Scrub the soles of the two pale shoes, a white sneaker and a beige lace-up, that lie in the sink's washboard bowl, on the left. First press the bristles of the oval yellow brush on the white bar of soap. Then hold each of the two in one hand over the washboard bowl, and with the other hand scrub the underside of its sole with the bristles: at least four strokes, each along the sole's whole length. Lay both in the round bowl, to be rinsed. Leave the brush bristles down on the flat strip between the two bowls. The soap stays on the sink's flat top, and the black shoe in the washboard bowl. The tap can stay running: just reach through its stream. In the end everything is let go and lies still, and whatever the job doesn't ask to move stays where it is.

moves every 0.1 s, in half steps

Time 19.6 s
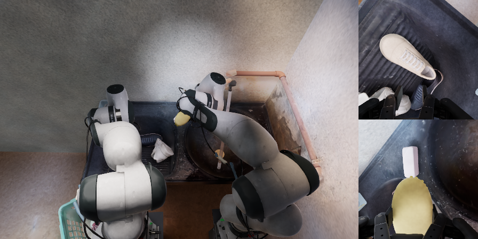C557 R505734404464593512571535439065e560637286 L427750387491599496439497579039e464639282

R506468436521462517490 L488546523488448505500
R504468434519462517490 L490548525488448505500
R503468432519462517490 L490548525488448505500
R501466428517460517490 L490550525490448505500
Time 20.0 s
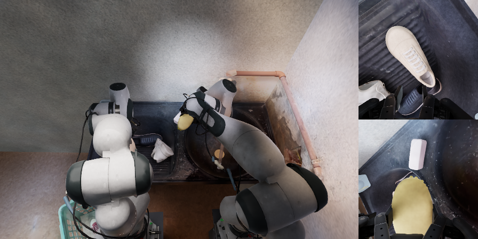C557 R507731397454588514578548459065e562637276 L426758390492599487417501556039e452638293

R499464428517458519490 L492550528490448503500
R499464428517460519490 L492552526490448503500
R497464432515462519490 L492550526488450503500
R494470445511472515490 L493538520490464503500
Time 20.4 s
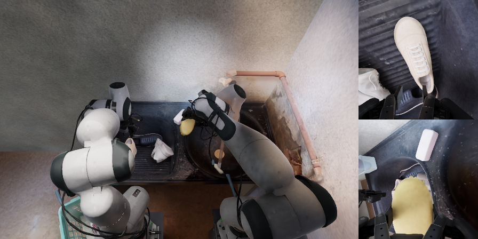C557 R509729390445583511580556478065e564638270 L426765393497598480405503531039e440640301

R491472453507478513490 L495536520492470503500
R489474461505482510490 L493532516492472505500
R488476465503484510490 L495528512493474510500e557514548
R488476469503486508490 L501520512493474508500e575512543
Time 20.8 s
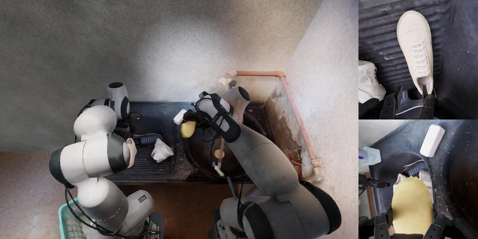C557 R509728387442581510580559486065e565638267 L425770394499597477402504520039e437642307

R488478473501490508490 L503518512493472508500e583512542
R488478477500494506490 L501516514495470508500e587514542
R487480479500494506490 L499518516495468508500e589518546
R487480481500496506490 L495520518495468508500e591522548
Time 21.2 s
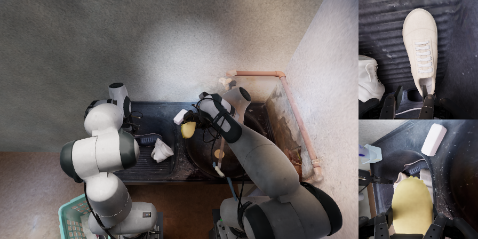C557 R509727386441580509579560488065e566639266 L427773395502597474401505510039e443644311

R487480481500496506490 L493514518495474508500e578520539
R491482483 L491508515497482510500e562516530
R495488490 L491502513499490510500
R498494494 L491500507499496508500
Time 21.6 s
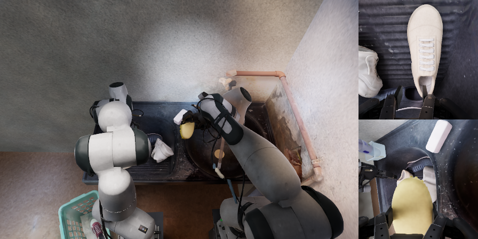C557 R507725383439579508578562490065e566639264 L427774397502596474400503501039e450646315

L492498499
L492498497
R502504504 L492498495
R502502504 L496498496
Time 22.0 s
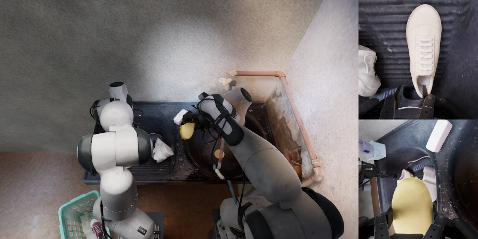C557 R507725383439579508578562490065e566639263 L426774397501596473400501500039e452646316

R502502504
R500502504
R500502504
R500502504
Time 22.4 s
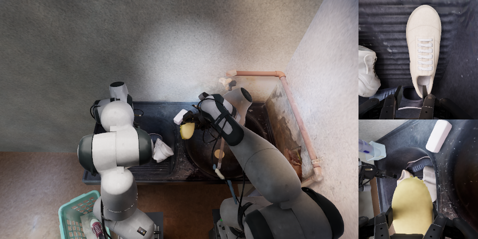C557 R508725383439579508578562490065e566639263 L426774397501596473400501500039e452646315

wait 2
R498502502
R498502502
hold
R498500502
R498498502
R498498502
R498498504
R498496504 L500522498498500500500
R498496504 L500542498
R500498504 L502570496
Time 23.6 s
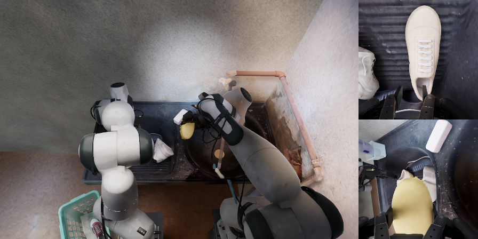C557 R508725383439579508578562490065e566639264 L426775396500596472400500500039e453646316

L506592500498502498500
L508604503e552548564
L506610498e556552564
L500610494502508498500
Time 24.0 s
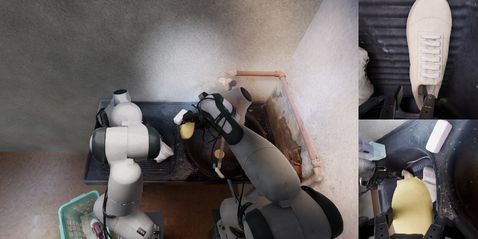C557 R508725384439579508578562490065e566639264 L427789394501595469400500497039e458652324

L496588496504510500500
L494572496504510498500
L498560498506510496500e536534529
L502548500506510494500e535528522
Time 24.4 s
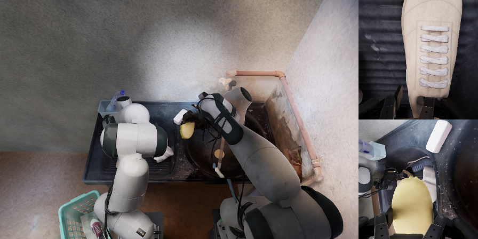C557 R508725384439579508578562490065e566639264 L426800391500595469400499497039e463657329

L500540502506510496500
L498528504506510496500
L497518508506510496500
L496512506504510496460
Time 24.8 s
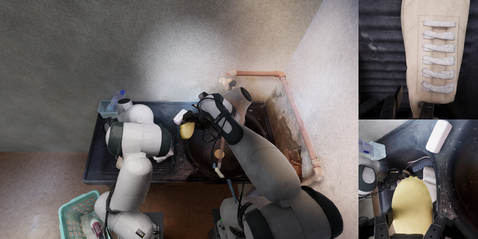C557 R508725384439579508578562490065e566639264 L427803391500595469400499497038e466659331

L496510506504510496460
L496510506504510496463
L498510506504510496473
L502508506504508496482
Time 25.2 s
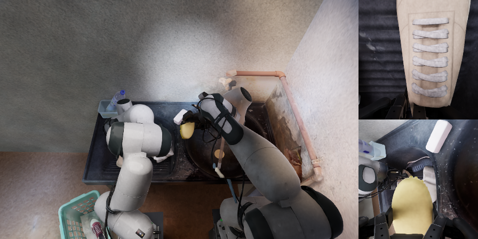C557 R508725384439579508578562490065e566639264 L427803391501595470400500498011e466659331

L498506504504506498489
L496506504504504500489
L496506504502504500489
L496506504
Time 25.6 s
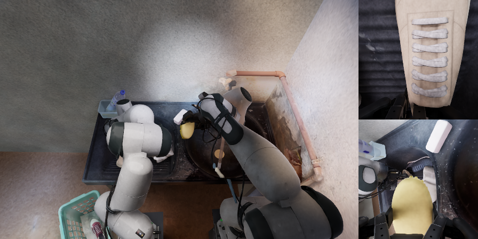C557 R508725384439579508578562490065e566639264 L427803391501595470400501500011e466659331

L496504504
L496504504
L496504504
L496488502502500498490
L496470500502500494490
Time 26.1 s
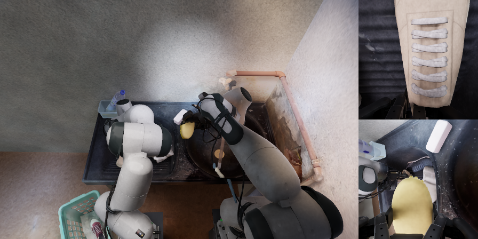C557 R508725384439579508578562490065e566639264 L427803391502596470400502500011e466659331

L496440498505496488490
L497412492505494484490e473450448
L501398490503492480490e468444440
L517380483502490474490
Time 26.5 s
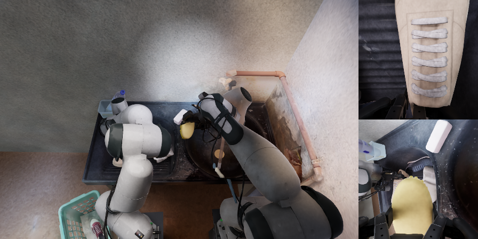C557 R508725384439579508578562490065e566639264 L423799392502596474400503501011e466657329

L532370476500488470490
L536364472500488468490
L534384470498490472490
L530382468498490470490
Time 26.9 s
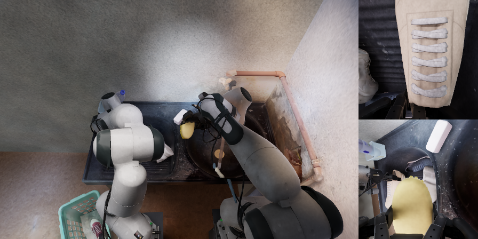C557 R508725384439579508578562490065e566639264 L424786392513596477401512497011e461650321

L528378466496490468490
L526368468496490466490e422446409
L522384471498492472490
L522376475498490468490
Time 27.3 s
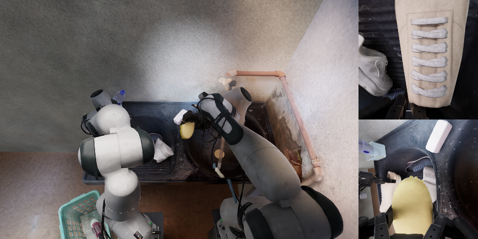C557 R508725384439579508578562490065e566639264 L425775390525595479403524493011e454645314

L526372478499488462490
L526378478499488462490
L525372486501484454490
L527364492504482446490
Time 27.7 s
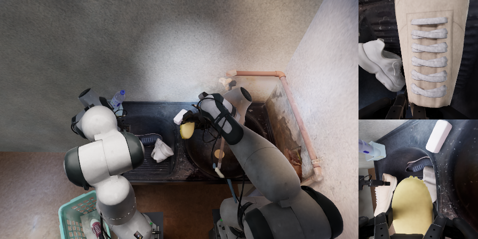C557 R508725384439579508578562489065e566639264 L427764388539590483408537489011e447642307

L528362496504480440490
L526364500506480440490
R491496491500500504490 L528368502506480440490
R483490485499500508490 L528372502506482438490
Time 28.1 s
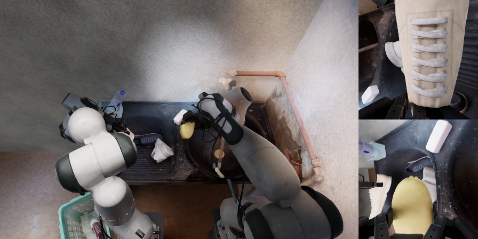C557 R507725384439578508578562489065e566639264 L430751389565576494424563482011e442641305

R472484474499500514490 L530376504504482438490
R464478464499500520490 L526382504504482438490
R455474451498500526490 L524390506504484440490
R450470438500498530490 L522394507504486440490
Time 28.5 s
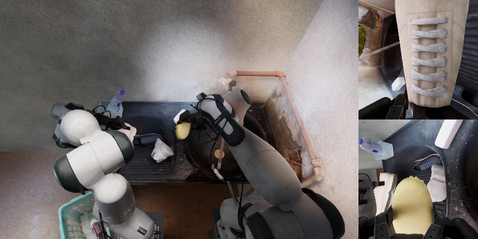C557 R501722381432573509572568487065e567640262 L433742390583556506447582479011e440642307

R447466430502498534490 L524396508504486440490
R445462426502498536490 L524398508504486438490
R447462426501498538490 L526398508504488438490
R447462426501498538490 L528398504504488436490
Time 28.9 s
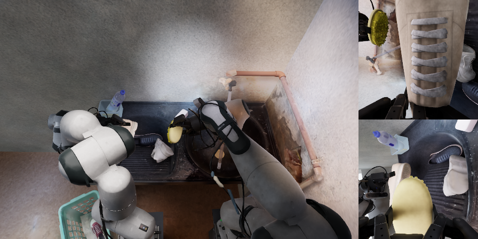C557 R492717374423563509561578487065e569641256 L434735393592536516467592479011e440644312

R449462426501496538490 L528396502504488434490
R449462428501496538490 L526392500507488432490
R451462431503498538490 L524390500508488434490
R456464437504498536490 L522392497508490436490
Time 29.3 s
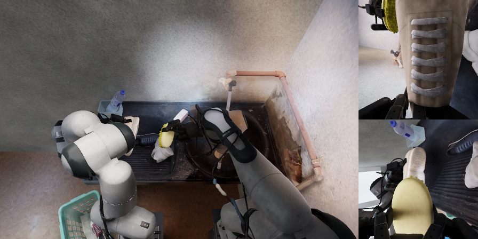C557 R482711364412546508545588486065e573644250 L437729396596509528496598481011e439647318

R467472448502498528490 L518396493508494446490
R475476456502500524490 L517396491508496448490
R480480465503500520490 L515396491507498450490
R484482469505500518490 L513396489509500453490
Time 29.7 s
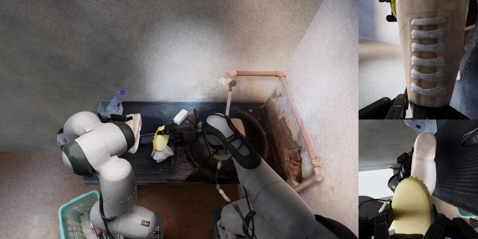C557 R477708359407537508535592486065e576646247 L439726397594495534511598484011e438648320

R486488473505500514490 L509400487507502456490
R491492479503500512490 L507408486507504462490
R493494483503500510490 L505408486506504464490
R493494483503500510490 L505406486507504462490
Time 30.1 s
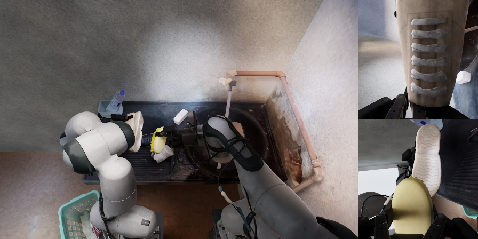C557 R475706356405532508530594486065e578647245 L440724398591485538521597487011e438649321

R491494483503500510490 L505404484509504460490
R489492481503500510490 L505402484509504460490
R491494483503500508490 L503406484506506464490
R497498486504500506490 L501412482506508468490
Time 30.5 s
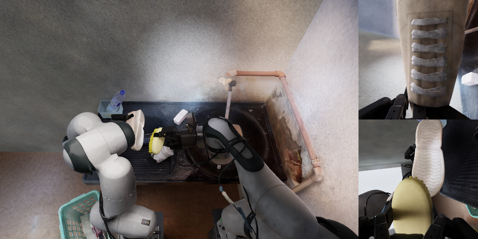C557 R473705355404528508527595485065e579647245 L441722398589477541529595490011e438650322

R501500490506500504490 L499414482506510472490
R503500492 L497416482506510474490
R503500492 L497416482506510476490
R503500492 L497416482506512476490
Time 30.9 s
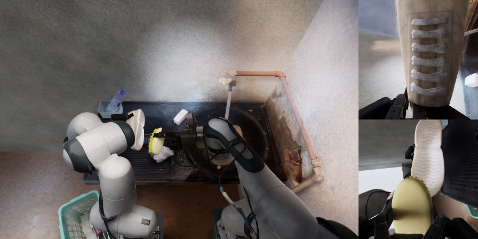C557 R473705354404527508526596486065e579647245 L441720398588474541532594491011e437650322

R502502494 L497424484503510480490
R502500496 L499438488501510484490e484486473
L500456494499508490490
L502474496498506494490
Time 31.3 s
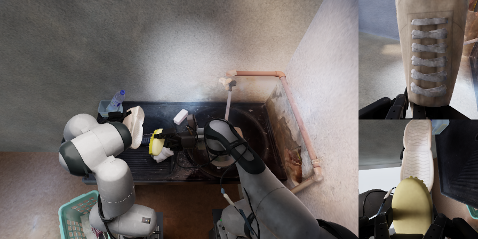C557 R473705353404526509525596488065e580648244 L441711397586465537540591492011e435649320

L502490496
L504504496
L504512496
L502514496
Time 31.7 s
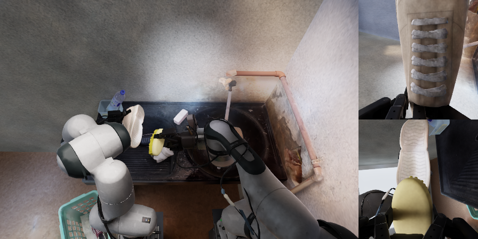C557 R473705353404526509525596488065e580648244 L441709396586464536541591491011e435648318

L502514496
L500512498
L500512500
L500510502
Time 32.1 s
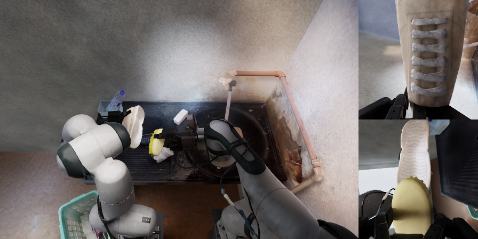C557 R473705353404526509525596488065e580648244 L441710396586465536541591490011e435648318

L500508502
L500506502
L500504502
hold
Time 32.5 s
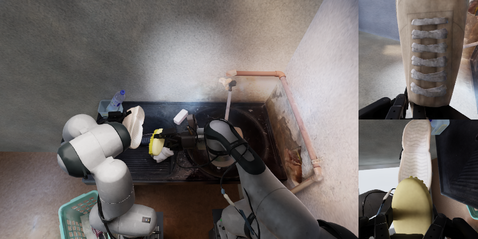C557 R473705353404526509525596488065e580648244 L441711396587465536541591490011e435648319

hold
hold
hold
R476504498500508498490
R454508495500518494490
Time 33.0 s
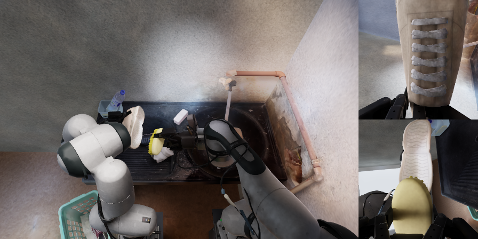C557 R473705354404526510524596487065e580648244 L441711396587465536540591491011e435648319

R441516508503524490490
R438518522505526488490
R437516546505526488490
R432520564505528490490
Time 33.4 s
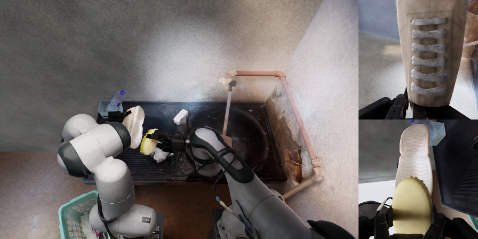C557 R464707356408530525527595485065e577648244 L441711396587465536540591491011e435648319

R429524575505534488490
R426528581505542486490
R450526591503522490490
R471518598498500496490
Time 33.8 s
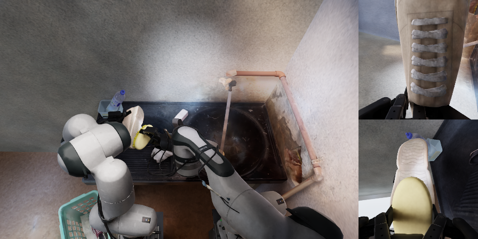C557 R457711364415534540529594483065e568644251 L441711396587466536540591491011e435648319

R494514612496486500490
R501508600496484502490 L504498498
R497510602498484504490 L504498496
R488514595498482502490 L504498496
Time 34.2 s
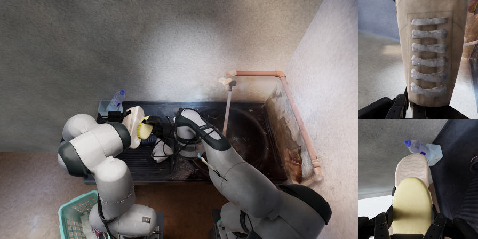C557 R458712377413534536529594482065e564640262 L441711396587466536540591491011e435649319

R480514589498482502490 L504498496
R482512595500488502490 L502498496
R483512601502492502490 L502498496
R485510597
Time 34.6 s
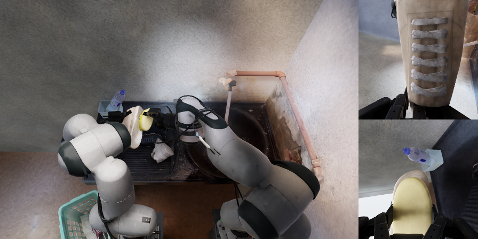C557 R457715390412534532529594482065e561637277 L441711396587466536540591491011e435649319

R485510599504498500490
R487510603
R487512601504502498490 L500496498
R483514603502492498490 L500496498
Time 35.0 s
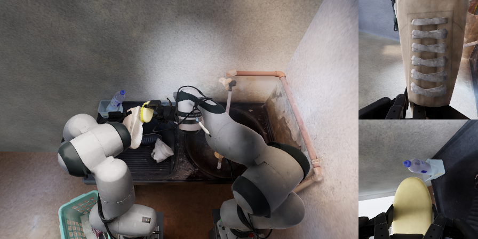C557 R457718404412533534529594482065e559638293 L441711396587466536540591490011e435649319

R477516605498484500490 L500496500
R477514597498480502490 L500496500
R465516596494478506490 L500496500
R454518593491474507490 L500496500
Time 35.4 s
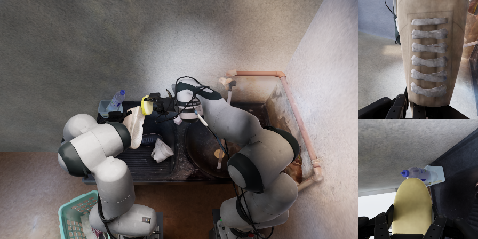C557 R455720416411535528531594484065e559641306 L441711396587466536540591490011e435649319

R451514579491476507490 L498496500
R479496539489468509490 L498496500
R510480497487462511490 L498496500
R529468456485458511490
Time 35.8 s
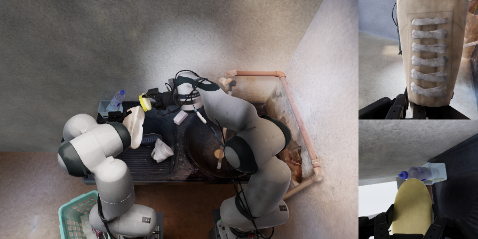C557 R452723422406532512530594485065e560646320 L441711396587465536540591491011e435648319

R535462430485458509490
R524462409485458507490
R517464393486460505490
R513468399488466501490
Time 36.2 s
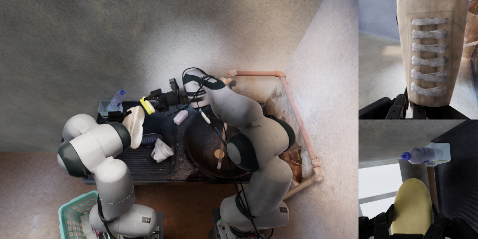C557 R455720415404527495528595485065e562646321 L441711396587465536540591491011e435648319

R515470393488466501490
R518472385488464501490
R520472381488462501490
R517474369490476497490 L500502504
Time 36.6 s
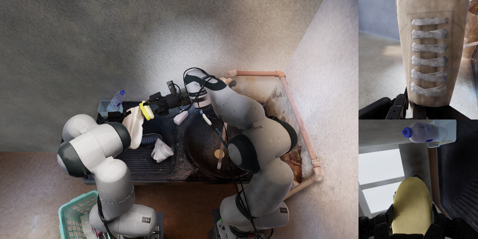C557 R455717404405524480527595486065e563645320 L441711396586465536541591491011e435648319

R511476364494492496490 L502502504
R509476366497502492490 L502502504
R510474358496498494490 L502502504
R510474356498490496490 L502502504
